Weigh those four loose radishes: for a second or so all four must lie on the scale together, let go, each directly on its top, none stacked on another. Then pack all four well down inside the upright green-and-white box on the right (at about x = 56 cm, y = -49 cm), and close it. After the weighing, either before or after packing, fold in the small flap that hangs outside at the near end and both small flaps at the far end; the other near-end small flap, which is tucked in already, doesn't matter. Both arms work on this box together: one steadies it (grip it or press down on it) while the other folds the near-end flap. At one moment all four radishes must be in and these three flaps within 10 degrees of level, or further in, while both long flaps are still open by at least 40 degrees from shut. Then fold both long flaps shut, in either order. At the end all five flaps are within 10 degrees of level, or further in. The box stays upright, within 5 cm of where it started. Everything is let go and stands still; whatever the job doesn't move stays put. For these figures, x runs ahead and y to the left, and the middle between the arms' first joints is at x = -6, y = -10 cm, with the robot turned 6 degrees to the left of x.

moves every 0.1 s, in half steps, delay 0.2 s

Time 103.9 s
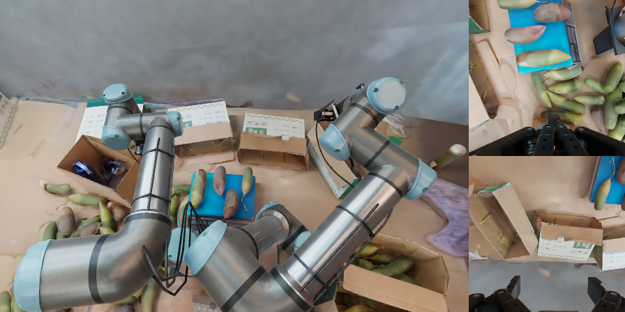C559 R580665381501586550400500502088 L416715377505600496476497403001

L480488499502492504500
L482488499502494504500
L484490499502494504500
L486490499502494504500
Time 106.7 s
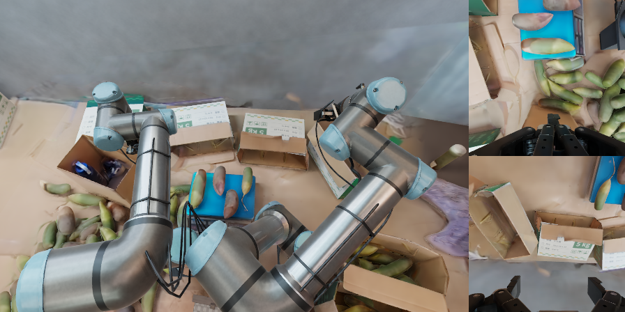C559 R580666381501587550400501501088 L409710376500600500486500401001

R490562537491452483500
R485576543489442479500
R477590549489432477500
R469604556488422473500
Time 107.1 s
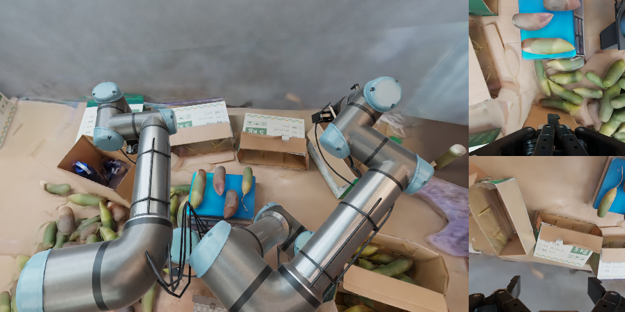C559 R579671385499588547401507485088 L409710376500600500486500401001

R459618559488414471500
R447630559486406469500
R437642558486398467500
R425654555486392467500
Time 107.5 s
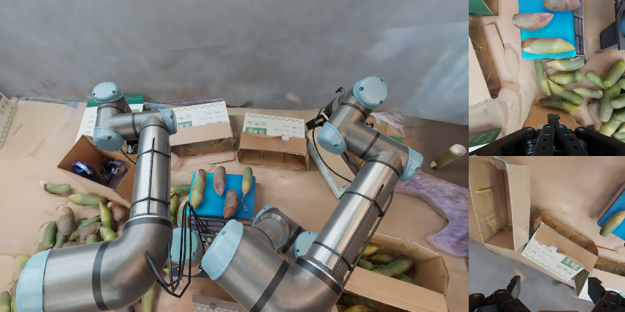C559 R575684391494591542413516453088 L409710376500600500486500401001

R415662549488386467500
R402670542488382467500
R394676532488378467500
R385678521490374467500
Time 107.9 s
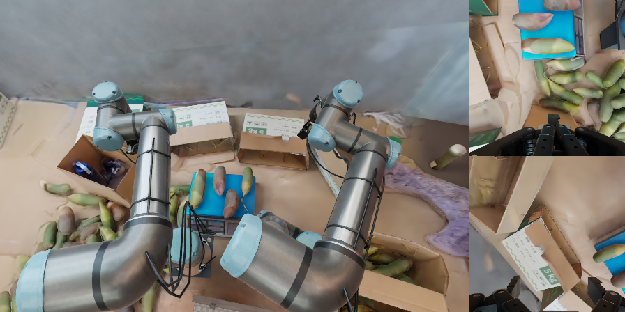C559 R566702398490594533446523419088 L409710376500600500486500401001

R378682507490372467500
R374682496490370469500
R373680482490370471500
R372676468490372473500
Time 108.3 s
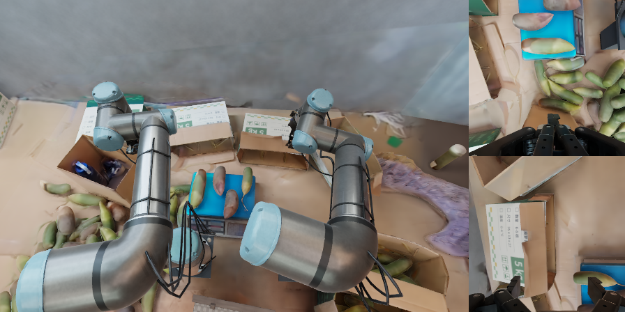C559 R552724401489597523498523403088 L409710376500600500486500401001

R375670455490374475500
R381664445491376477500
R386654435491380479500
R396646428491386481500
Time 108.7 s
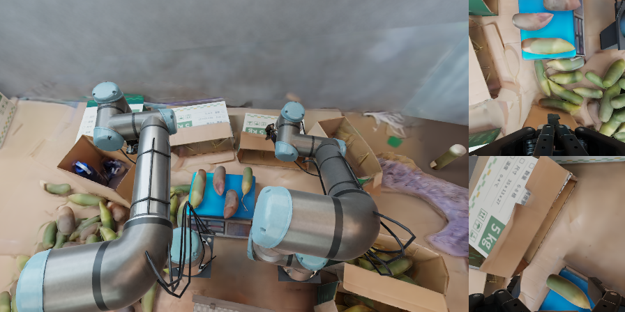C559 R537745397490599513550516415088 L409710376500600500486500401001

R403634424491392483500
R415622423491400485500
R425610422493408486500
R435596426493416486500
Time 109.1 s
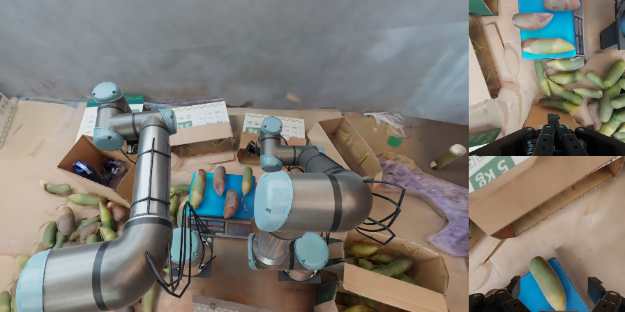C559 R524762389494600506585508447088 L409710376500600500486500401001

R446582433493426488500
R456568440493438490500
R467554452496452492500
R478538465496466496500
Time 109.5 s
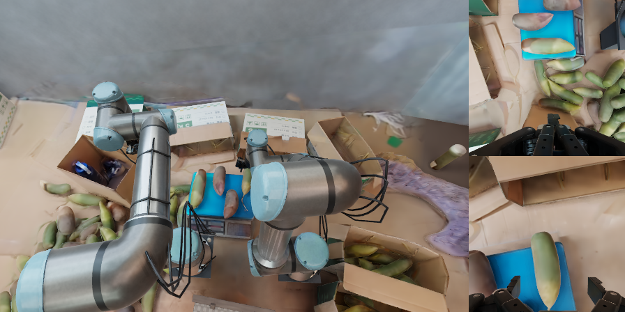C559 R517773380498600502598502478088 L409710376500600500486500401001

R487526477498478498500
R493514486498488498500
R498508492500494498500
R500504496
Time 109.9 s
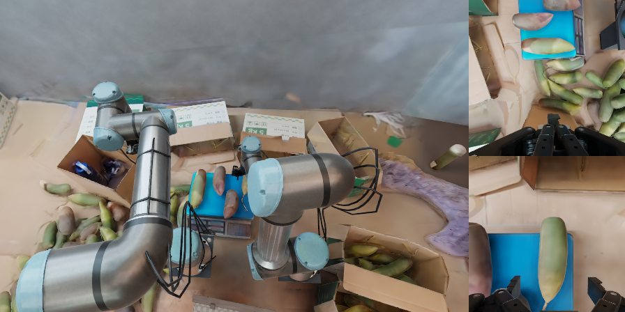C559 R514777377500600500600500492088 L409710376500600500486500401001

R500502498
hold
hold
hold
